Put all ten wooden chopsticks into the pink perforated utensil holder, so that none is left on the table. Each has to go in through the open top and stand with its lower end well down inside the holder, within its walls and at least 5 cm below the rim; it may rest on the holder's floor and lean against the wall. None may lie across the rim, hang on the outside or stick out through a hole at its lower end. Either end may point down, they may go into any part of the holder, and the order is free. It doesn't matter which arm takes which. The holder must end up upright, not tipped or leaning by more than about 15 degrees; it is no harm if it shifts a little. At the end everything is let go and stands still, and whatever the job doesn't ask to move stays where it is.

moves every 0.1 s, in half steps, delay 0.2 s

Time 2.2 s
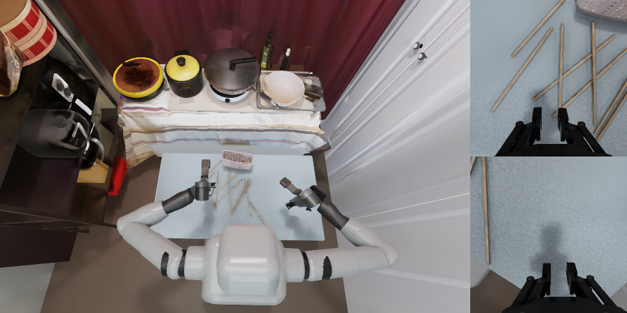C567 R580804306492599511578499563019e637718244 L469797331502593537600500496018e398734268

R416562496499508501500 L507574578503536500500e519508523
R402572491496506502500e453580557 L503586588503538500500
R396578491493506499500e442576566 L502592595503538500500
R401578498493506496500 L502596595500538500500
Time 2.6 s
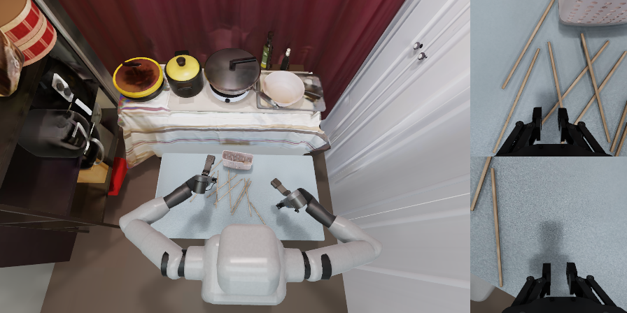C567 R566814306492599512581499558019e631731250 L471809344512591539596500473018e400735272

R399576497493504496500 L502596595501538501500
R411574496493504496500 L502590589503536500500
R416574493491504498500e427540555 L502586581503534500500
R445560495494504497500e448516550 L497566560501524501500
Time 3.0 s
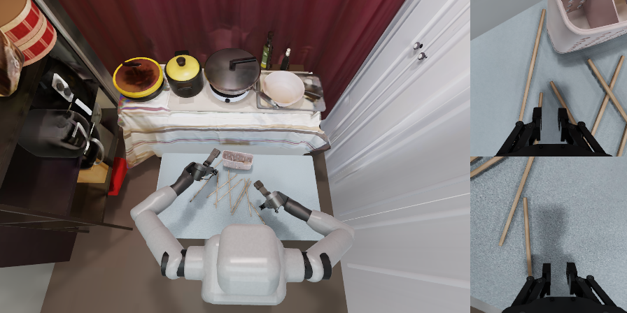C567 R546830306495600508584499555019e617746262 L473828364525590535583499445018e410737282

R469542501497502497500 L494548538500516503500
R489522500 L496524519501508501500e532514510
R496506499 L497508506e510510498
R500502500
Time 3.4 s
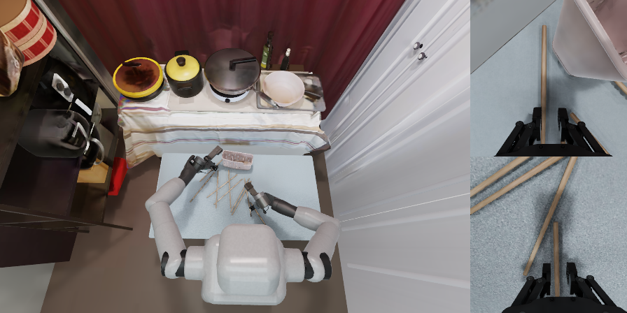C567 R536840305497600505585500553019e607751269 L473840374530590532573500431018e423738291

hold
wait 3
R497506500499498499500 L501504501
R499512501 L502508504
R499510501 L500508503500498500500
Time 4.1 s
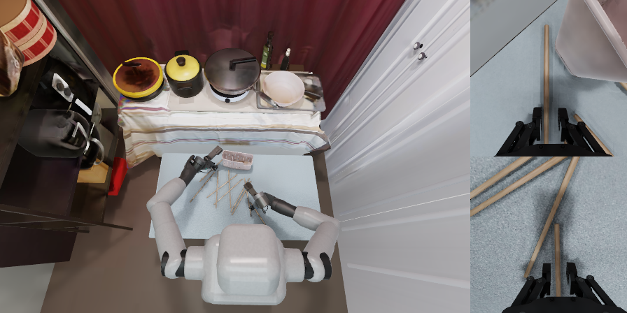C567 R535841305497600504585500553019e606751270 L473841374530590532573500431018e424739291

R501510501e501486520 L499510501
R499512501e499484521 L497512503
R504510504 L499510501
R501512501 L497512500
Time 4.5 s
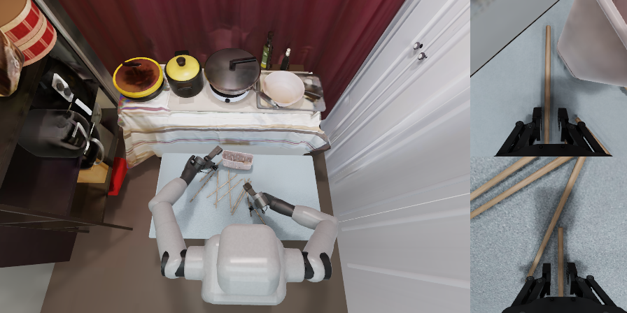C567 R535843305497600504585501553019e605751271 L473842375531590532573499432018e426740291

R499512501500498500500 L499514499
R500512500 L499512499
R501510499e499492513 L499510499
R501508499e498490514 L499508499
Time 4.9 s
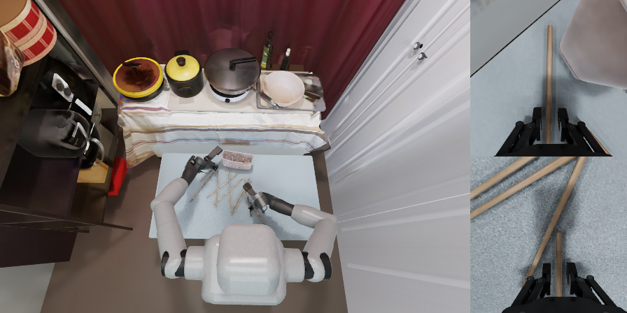C567 R535846306497600504584500554019e605750273 L473844375531589532574499432018e427741291

R501504501 L497508497
R500504500 L499508499
R499506501 L499508499
R499506501 L500508497
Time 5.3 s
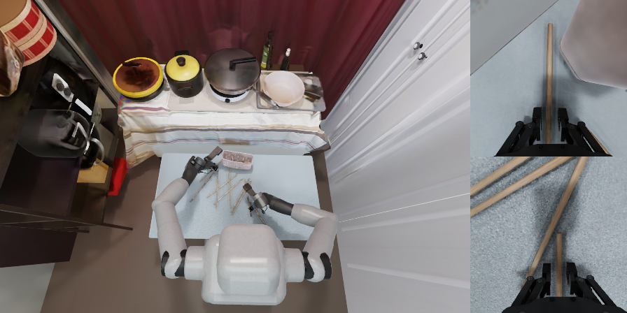C567 R535847305497600504584500554019e604749274 L473846376531590532574499432018e429741292

R500506500 L499508499
R500506500 L499508499
R501508499e498494509 L499508499
R500508497e499494510 L497510497
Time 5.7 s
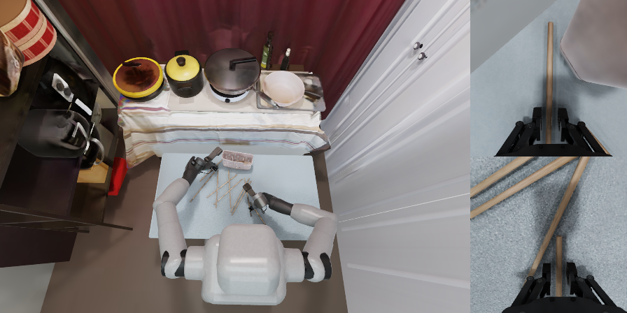C567 R535848306497600504584500554019e604749275 L473847376531590532574499432018e430742292

R500500500 L500500500
L500500500
hold
hold
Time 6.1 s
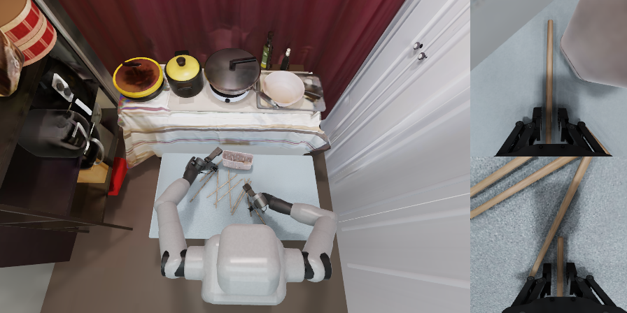C567 R535849306497600504584500554018e604749276 L473848375531590532574499432018e430742292

hold
L497502500
L496504499
L496506499
L497508497
L498510496
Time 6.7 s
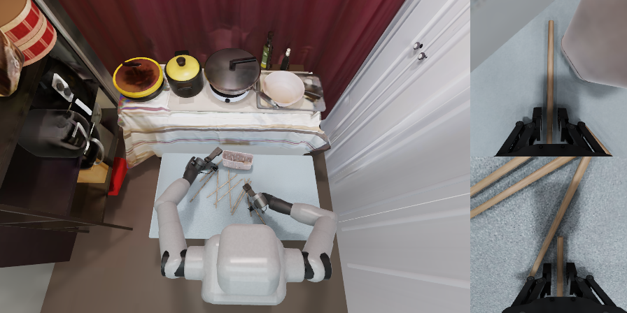C567 R535849306497600504584500554018e604749276 L473848376531589532573499432018e431742292

L497514494
L500500500500500500500
L500500500
hold
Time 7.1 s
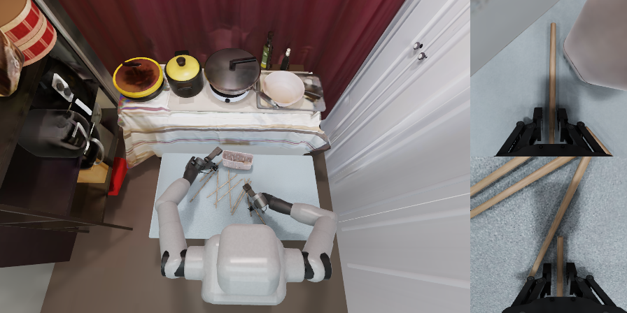C567 R535849306497600504584500554018e604749276 L473848376531589533573500432017e431742292

hold
hold
R500500500500500500493 L498498496
R500500500500500500493 L498498490499502501500
R500504500500500500495 L497504492499500501494
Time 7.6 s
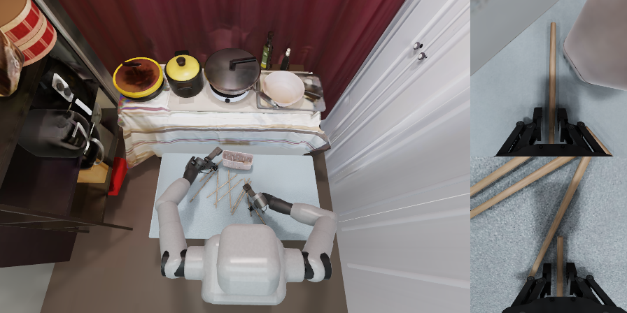C567 R535849306497600504584500554017e604749276 L473848376531589533573500432017e431742292

R501508501 L499508499500500503494
R501508501 L499508499
R501506501 L500506497
R503506500503500500490 L499506499500500500488
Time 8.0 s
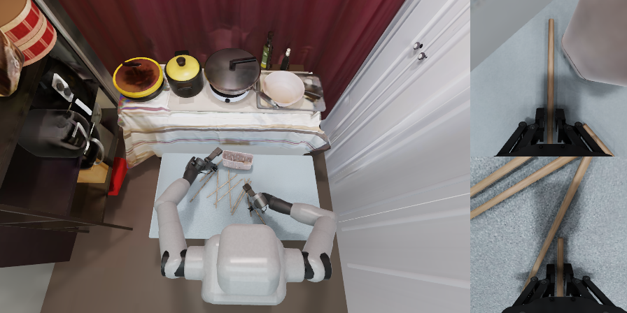C567 R535850306497600504584501554010e603749276 L473848375530590532573500432012e431742292

R503508500503500500490 L500506497500500500488
R503506494 L498504496
R503504494 L498504496
R503504494 L497482497504498496500
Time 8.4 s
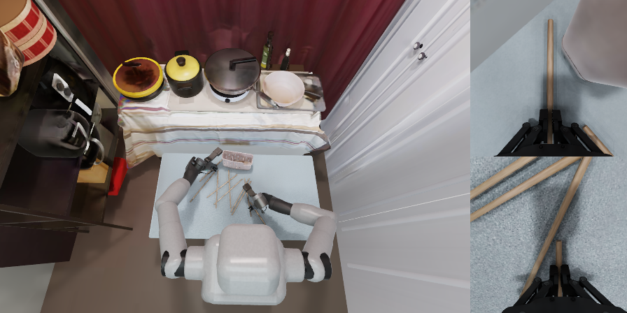C567 R535850307497600505584500554004e603749276 L473848376530590533573500432005e430742292

R503504494 L497462497508498491496
R503504494 L497422503519494482496
R503504494 L502394507527492476496
R503504494 L509378505532492475496
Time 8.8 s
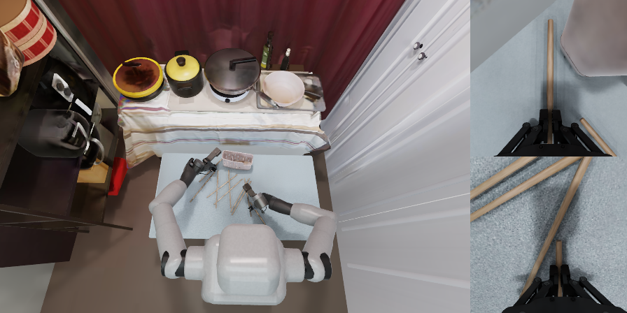C567 R535850307497600505584500554004e603749276 L472843375533587537574501433005e423741288

R503504494e499494507 L516370506534492472496
R503504494e499494507 L526368507534492472496e444496440
R503504494 L527370512533492476496e461504448
R503504494 L540372513536492476496
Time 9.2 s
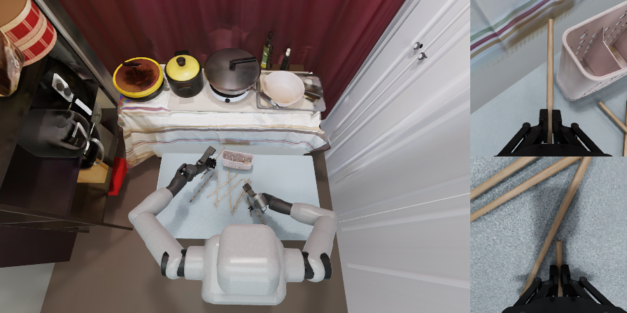C567 R535850307497600506584500554004e604748276 L474819377544568558578502438005e406738278

R503504494 L543372515536490476496
R503504494 L553380516539490473496
R503504494 L559382525544490473496
R503504494 L565404524546490474496
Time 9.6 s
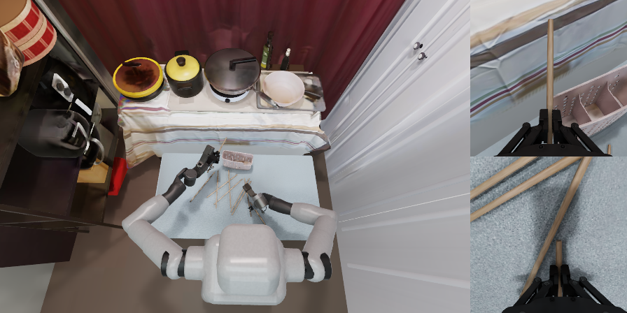C567 R535850307497600506584500554004e604748277 L482793380549542576583504444005e402739270

R503504494 L566416526547490473496e560562506
R503504494 L555450523543492474496e572566507
R503504494 L543474524540492477496
R503504494 L525494520528492485496
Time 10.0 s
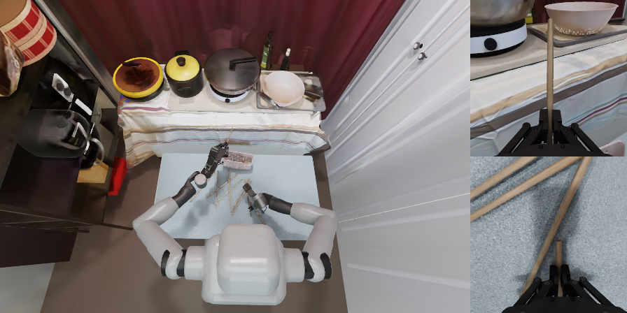C567 R535850307497600506584500554004e604748277 L495772385548503587587506452005e410748271

R503504494 L518504513518496489496
R503504494 L506504508510498495496
R503504494 L502504504
R503504494
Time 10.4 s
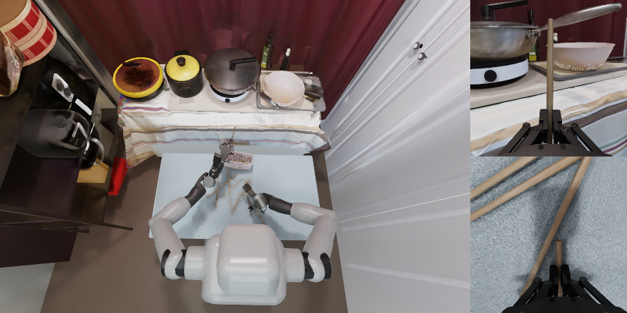C567 R535850307497600506584500554004e604748277 L501770388544481588590505456005e422755273

R503504494 L499496501
R503504494 L499496501
R503504494
R503504494
R503504494
R503504494 L497514500
R503504494 L497530500
R503504494 L498558496
R503504494 L498578493
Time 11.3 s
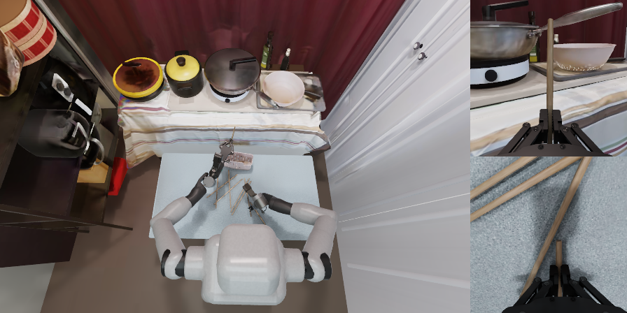C567 R535850307497600506584500554004e604748277 L500772388544480588590505456005e424756273

R503504494 L497596492
R503504494 L495602493
R503504494 L497594494
R503504494 L496586496
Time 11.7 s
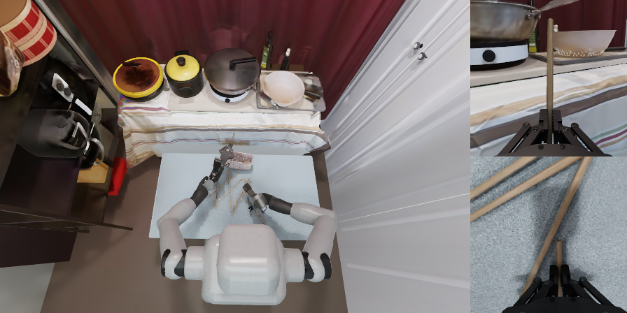C567 R535850307497600506584500554004e604748277 L500787387544479587590505456005e432760273

R503504494 L497564497e568514503
R503504494 L497544500
R503504494 L493524502499496499522
R503504494 L496512502499496501522
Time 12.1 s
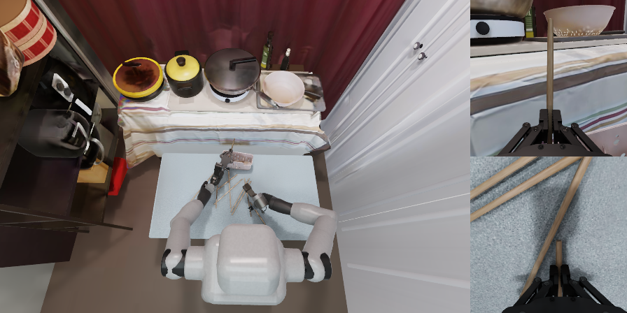C567 R535850307497600506584500554004e604748277 L500801386545480587589506455005e445763275

R503504494 L497500503500498500516
R503504494
R503498494 L499478499
R503492494 L497456494
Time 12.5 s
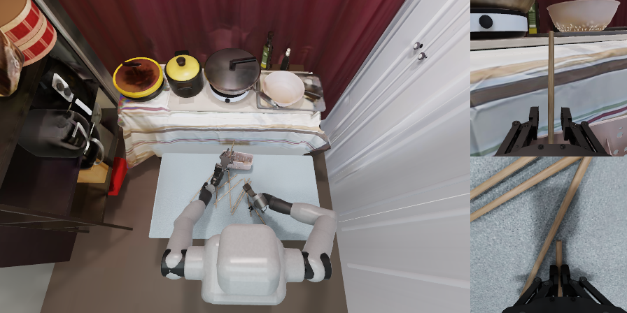C567 R535850307497600506584500554004e604748277 L499804386544480588590506457025e447763274

R501482499 L495422485
R500472503 L496398480
R499464507 L495374476
R497462506 L495368473e419482461
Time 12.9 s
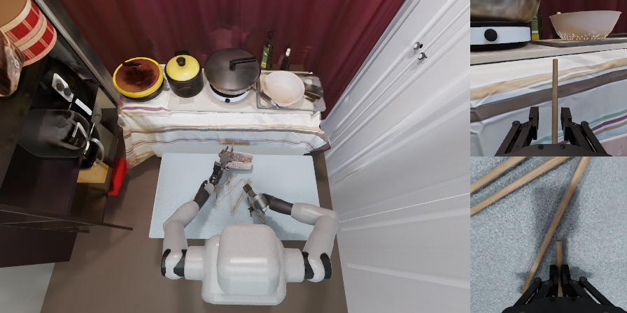C567 R535848305497600505584500554004e605747276 L498792386543481588590506458025e434762270

R499426534513508509497 L484408441489496503493e415482438
R498392561525514517497 L470450409473488508493
R500380579531516520497 L470484394469488510495
R499384578531514520497 L475494398472490510500
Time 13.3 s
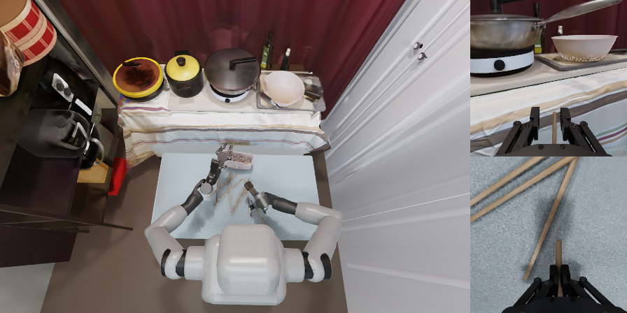C567 R535836309494599510586500551004e610744275 L495772377540488591591506460021e416758262

R503386582533514517497 L477518408471490508500
R502384583532514516497e529480480 L477530416471488508500e470484447
R505384583532514516497e522486482 L479548426469488507500e484494453
R505386583533516514497 L478558433468488506500
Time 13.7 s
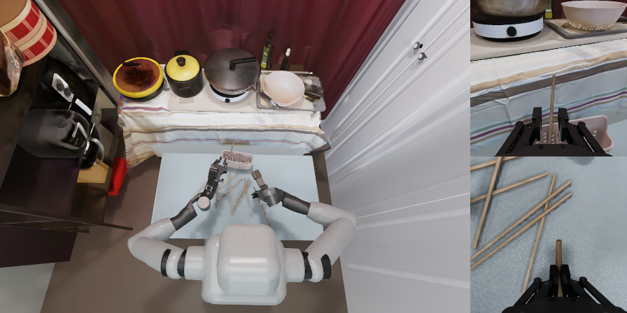C567 R536813325483593533591502541004e619736272 L489773358532511594594505468019e403751250

R506390582533516514497 L477574446466488507500
R506386585534516513497 L481582455466488507500
R506388588536516511497 L482594467463488507500
R502388589539516511497 L485602475462488506500
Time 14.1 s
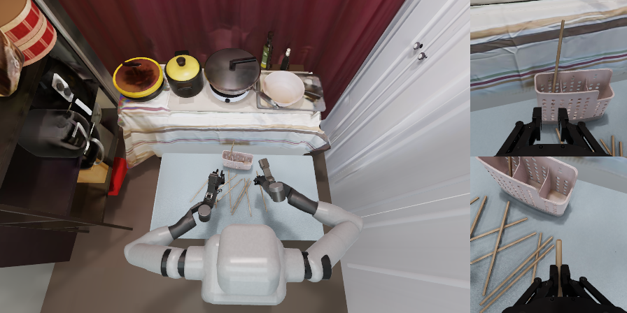C567 R537791342479580556595503531004e622733270 L483787346522536591597503476019e402751244

R497394592543518512497e481518512 L481612488456486506500e542538498
R490398594544520514497e470530518 L483618495451486506500e556546508
R484418591543522512497 L483616506448484506500
R480428593546524510497 L487612518445484506500
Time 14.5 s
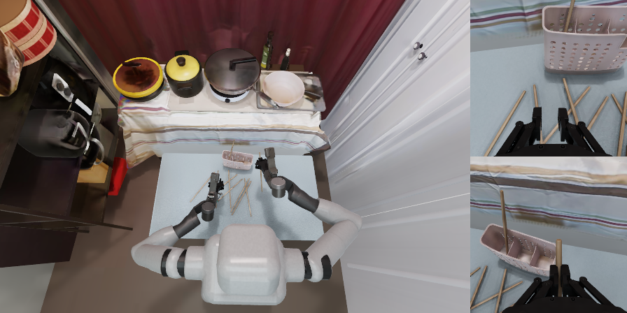C567 R537768362482558580598504519004e620734272 L480810341512564576599501483019e408757244

R472456578543522507497 L490590526449486505500
R469476566538520506497 L491572527453486503500
R476500543527514503497e438546511 L494548524466490501500
R483510528518510501497e452540499 L497530521477494501500
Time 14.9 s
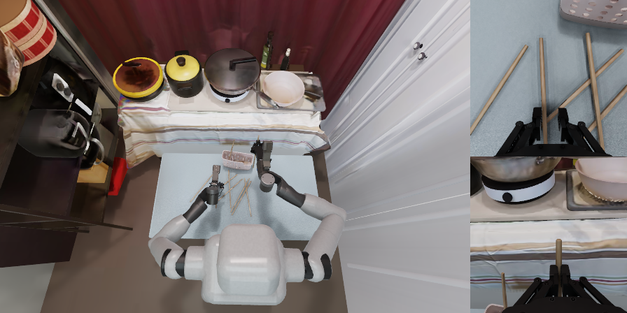C567 R532753380494526596600507504004e609741279 L478833342503589545600501493019e422764253

R493512513509506502497 L496516510490496502500
R499504504 L497502506
hold
hold
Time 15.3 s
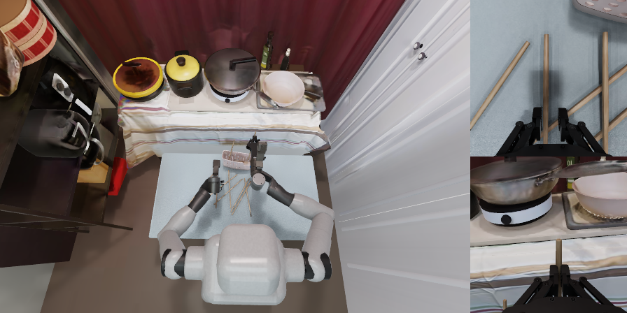C567 R529754385500515599600508499004e600747280 L478838345501594533600500497019e429766260

hold
R500516500 L497512497
R499532501 L494524497499500499500
R497558500 L496538496
R496574499 L494544497
R498592496e478538471 L497538497
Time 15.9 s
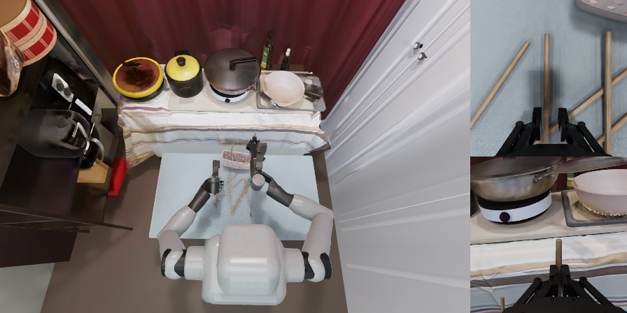C567 R529758385500514599600508499004e599749279 L477841345501594533600500497019e429766260

R498598496e473542467 L500528497
R503594497 L501518499500500500493
R503580497 L503512500500500500493
R500560497 L503510497497500500495
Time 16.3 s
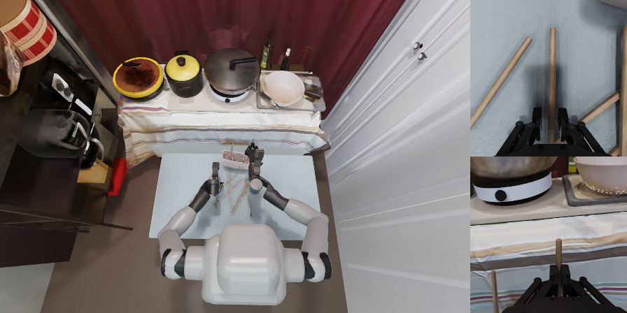C567 R528776385500514599600508499004e595755275 L476848345501594533600500497017e430766261

R500546497 L503508494
R499522499501500499523 L501508493497500500489
R499510499501500499523 L502510491499500499489
R499504499500500500516 L503506494
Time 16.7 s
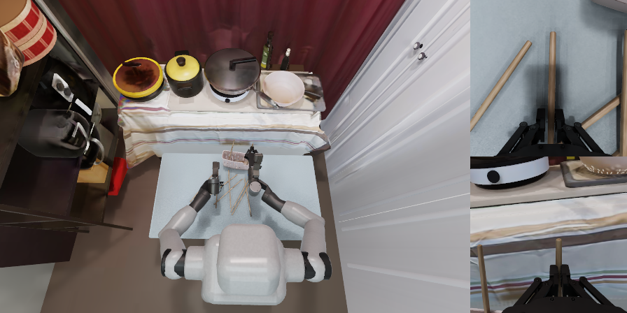C567 R529787384500514599600508499006e592757273 L476849346501594533600500498008e430766261

L501506493
R498480496 L501494493
R498458493 L501482493
R498426485496498502500 L500454494506500500496
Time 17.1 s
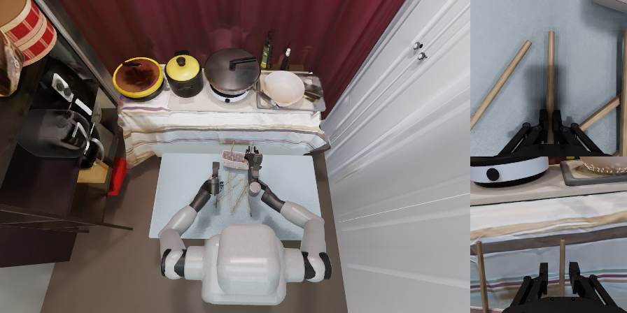C567 R529787384500514599600507499025e593757273 L477849345501595533600500498005e430766261

R496408475490494502500 L501436493513502501496
R481416447473482505500e547484481 L506422484534504499496
R469436422458472507500e546486477 L511412480554504498496
R464462407454472509508 L520402472555506499496e454494417
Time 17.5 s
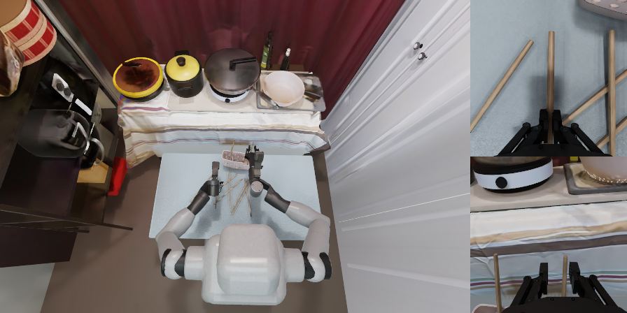C567 R527775379496523597600507502025e599754272 L477838345500591541600501497005e426765256

R468482402456476506508 L527388479552506499496e468492432
R474514405461484504505 L530380495547506497496
R478534409465490503500 L527378503540508498496
R482562413466494501500e487530467 L526374516537510499496
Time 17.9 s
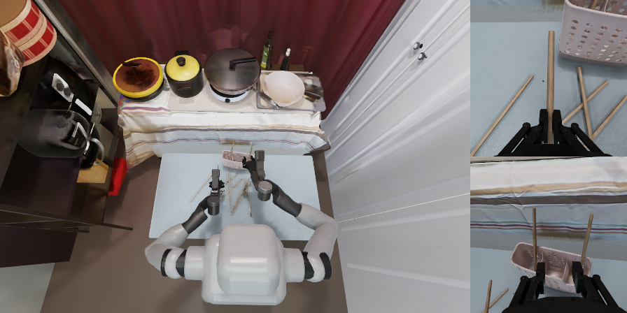C567 R520771359478554581597515517032e605753269 L479815344502567574600502496005e417764243

R487574417469500501500e483534460 L528376523534510499496
R491594418469506501500 L530376536532512497496e500500511
R491602424470510500500 L532378545531512496496e505502518
R496616428470516497500 L531388555530512495496
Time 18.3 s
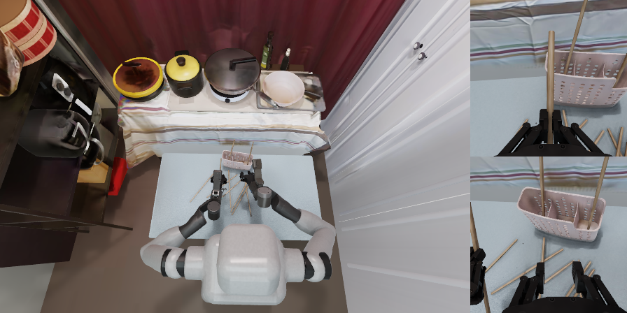C567 R517785341476572565597520515032e603758263 L485789348508545589599504489005e414761243

R497620435472522495500 L532394562530516497496
R501626446469528493500e443540461 L531410575531520496496
R501630455466532493500e432540464 L532426584532522494496
R505622474466536499500 L528460591530520495496
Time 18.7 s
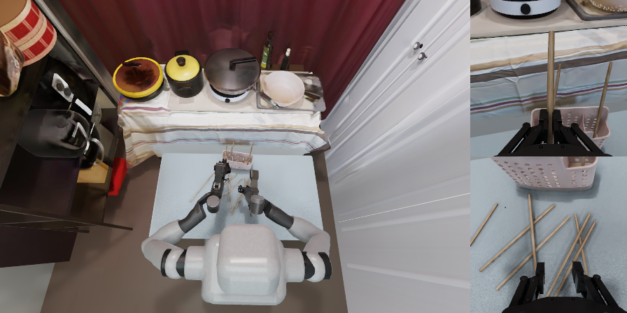C567 R517808328485584552598519497032e598763257 L492767359520524595598503479005e414761250

R505564491479524494500 L515488555517512497496e514502524
R504556498477526490500e524404686 L518504554517512497496e522506523
R506558514470532486500e487408679 L528514567524518492496
R520560535470534483500e449442614 L524536577524518492496
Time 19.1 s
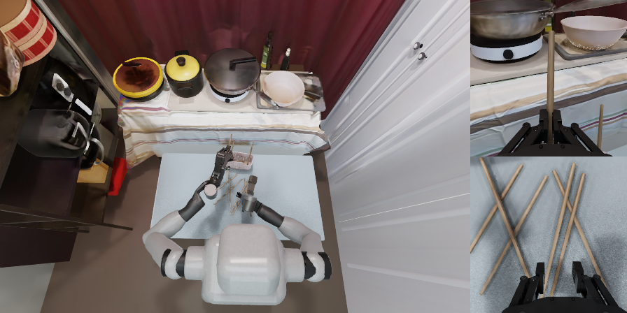C567 R515828321494594534595516472032e589765259 L498759374533505594594504466005e416759258

R508536535478524491500 L518540557518512495496
R498520520483516498500 L510532539513506498496
R498508511492510500500 L508516518506504497496
R500500508e498490511 L503508506
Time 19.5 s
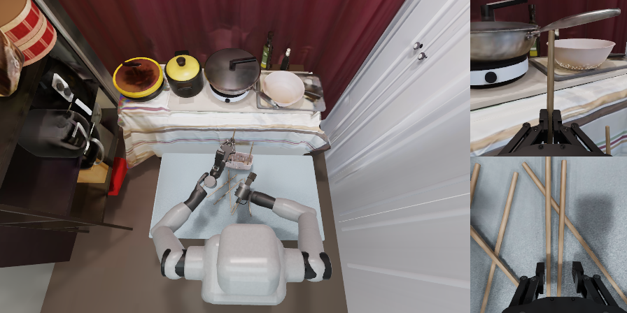C567 R516838324506599514588501452032e584755281 L502763386543488589590505457005e423761265

Re502490510
R502498504
hold
hold
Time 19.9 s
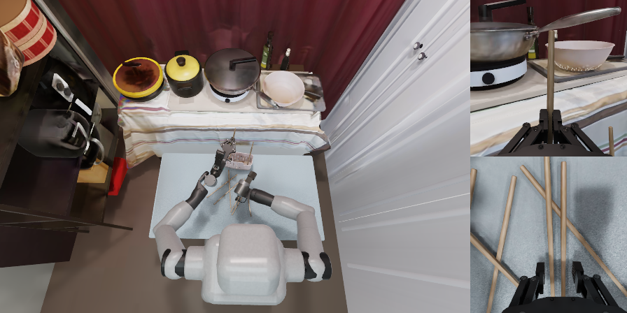C567 R516839325506599512586500450032e582754283 L503765388544486589590505456005e425761266

L501518499
L501534499
R503520506501498499500 L501554499
R506540511e488496508 L500564497500500503496
R504548504e483498506 L500568497
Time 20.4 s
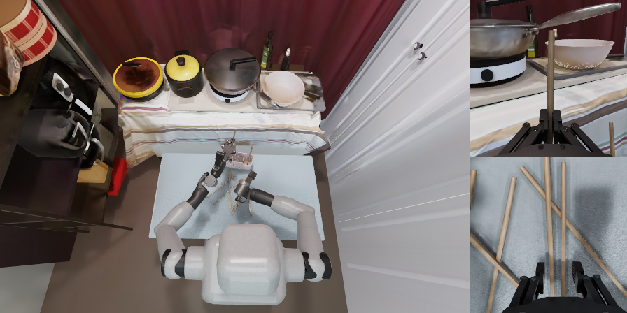C567 R516840326506599512586501450032e582754283 L503769388544486589590505456005e427762266

R504544504 L500568497
R501528499499498499492 L498566496
R500516494499498499492 L498568496
R497508497500500500485 L498568496
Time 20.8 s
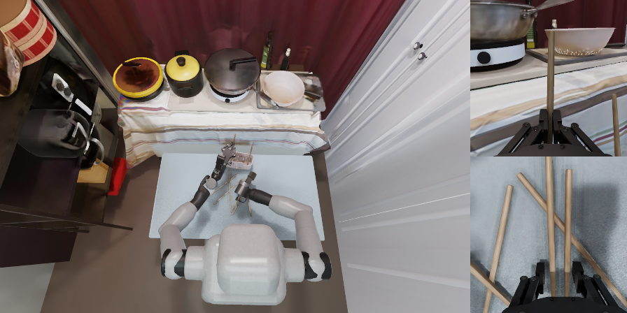C567 R517848328507599513587500450031e579754283 L503781388544485589590506456005e432764266

R498506496500500500489 L500566497
R500506494500500500494 L499552499
R498506496 L500544500
R498506496499498499484 L499524501499500501522
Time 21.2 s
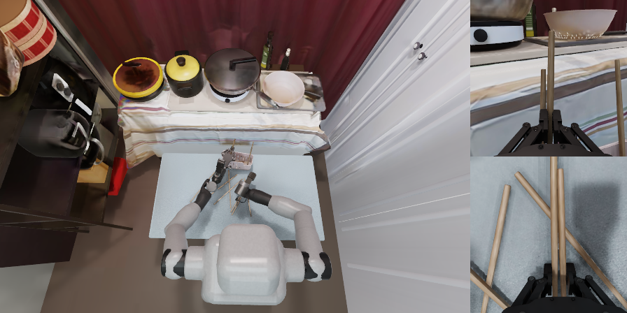C567 R517849328507599513587500450016e578754283 L503794387544486589590506456005e438765268

R500506494499498499484 L499512501499498501522
R500504494500500500488 L500502500500500500516e508504494
R500504494500500500489
R500498494500498500489 L494480497
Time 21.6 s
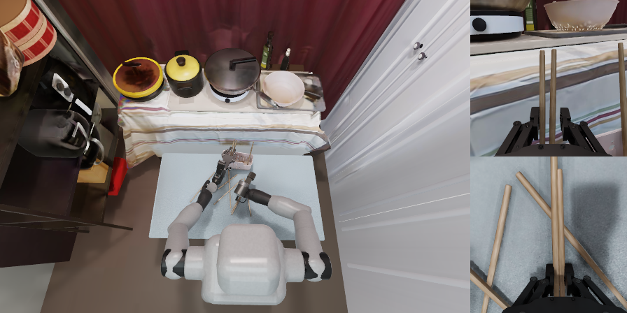C567 R517849328507599513587500450012e578754283 L503798387544486589590506456024e440765268

R500490494 L494458495
R501476496 L495418487
R500464500 L494390483
R497450497507492504490 L484386461497500500500
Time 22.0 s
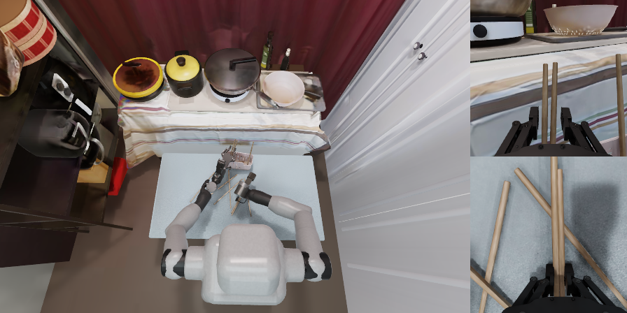C567 R517848327507599512587500451012e580754283 L502792386544487589590506456025e436765265

R497442489517484508490 L476398440492498503500
R497442492532474510490 L471440408485498508493
R494442497542468514490e575470493 L467472388481500509493
R495434506544470514490e571466494 L464508385476498511495e434472409
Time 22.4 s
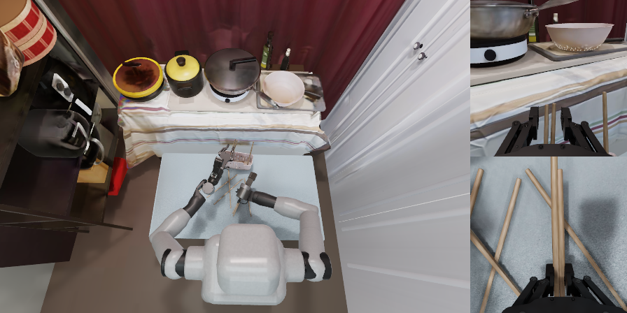C567 R517838326503597522591507458012e588751283 L499773377543494590590505457024e420762256

R496428516546472512490 L463520392476498511500e446470414
R492410523549478512490 L459542403474498511500
R497396527547484511490 L454556414471498514500
R494380533544488508490 L452570431468498514500
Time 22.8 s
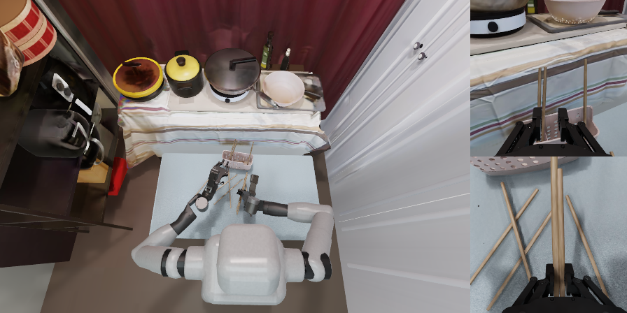C567 R516824329486584553595526484012e601746281 L492776354542514590590505457018e406756241

R499372537544492505490 L453576445468500514500
R500368541541498503490e519488491 L452582467469502515500
R506372541537502499490e512496492 L453584481472504515500
R508372548534504496490 L448590498471504517500e499498504
